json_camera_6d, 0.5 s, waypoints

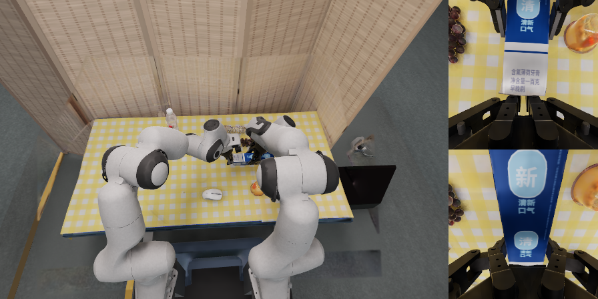R 132 43 1315, -45 51 73, 6 84 -54, 52. L 39 56 1326, 28 49 83, 12 84 -53, 8. Camera 1242, 2 -54 -84
{"right": {"position": [0.132, 0.043, 1.315], "rotation": [0.890, 0.196, 0.412, 0.065, 0.840, -0.539], "gripper": 0.052}, "left": {"position": [0.039, 0.056, 1.326], "rotation": [0.952, -0.248, -0.181, 0.116, 0.837, -0.535], "gripper": 0.008}}

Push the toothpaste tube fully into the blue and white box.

{"right": {"position": [0.132, 0.043, 1.315], "rotation": [0.890, 0.195, 0.412, 0.066, 0.840, -0.539], "gripper": 0.052}, "left": {"position": [0.019, 0.056, 1.326], "rotation": [0.953, -0.247, -0.177, 0.117, 0.835, -0.537], "gripper": 0.008}}
